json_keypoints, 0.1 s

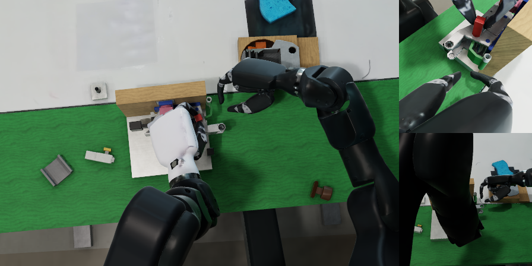R 505 -42 96, -44 54 -72, 73 68 6, 15, tips 7 100 170, 8 134 185, -6 94 121, -25 98 124, -43 98 120. L 475 16 137, 31 -44 -84, 91 41 12, 12, tips 5 121 161, 5 159 167, 14 113 108, 34 116 106, 51 119 104. Camera 306 23 1218, 13 -1 -99, -5 -100 0
{"right": {"points": [557.5, -106.9, 181.9, 492.2, -53.9, 94.5, 517.7, -30.3, 96.8], "thumb": [6.5, 100.0, 170.4], "index": [8.4, 134.5, 184.9], "middle": [-6.4, 94.3, 120.6], "ring": [-24.6, 97.7, 123.7], "little": [-42.9, 98.4, 120.0]}, "left": {"points": [438.2, 69.5, 238.1, 489.6, 22.8, 139.0, 460.6, 9.9, 135.2], "thumb": [4.5, 120.8, 161.3], "index": [5.2, 158.5, 166.6], "middle": [13.9, 112.7, 108.3], "ring": [34.5, 115.7, 106.2], "little": [51.2, 119.4, 104.3]}}

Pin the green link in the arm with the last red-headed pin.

{"right": {"points": [557.7, -109.0, 183.0, 490.5, -58.0, 95.2, 520.5, -30.1, 98.0], "thumb": [6.5, 100.5, 170.2], "index": [8.4, 134.3, 184.8], "little": [-42.9, 98.4, 119.9]}, "left": {"points": [441.7, 73.1, 234.0, 483.2, 22.4, 133.0, 465.0, 14.1, 131.7], "thumb": [4.5, 119.9, 161.6], "index": [5.2, 158.0, 166.5]}}
